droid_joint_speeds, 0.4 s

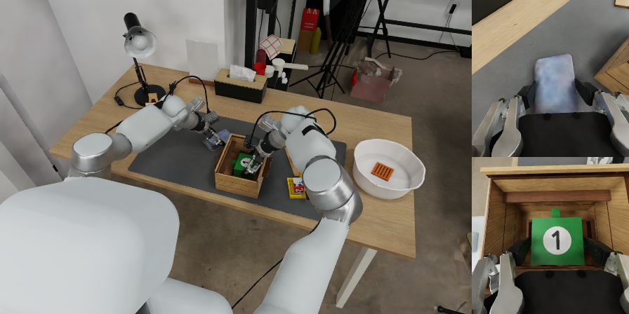R joints 34 77 -97 38 68 -7 -66, 659 -13 54, 1 49 -87, 100 -1 0, 91. L joints -20 -73 68 -28 -65 32 38, 802 136 11, 42 -38 -82, -67 -74 0, 70. Camera -74 -188 968, 63 18 -75, 28 -96 0

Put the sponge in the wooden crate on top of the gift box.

[0.11, -0.03, 0.01, 0.06, 0.01, -0.06, -0.04, 0.09, -0.07, 0.05, 0.00, -0.09, -0.02, 0.07, -0.01, 0.30]
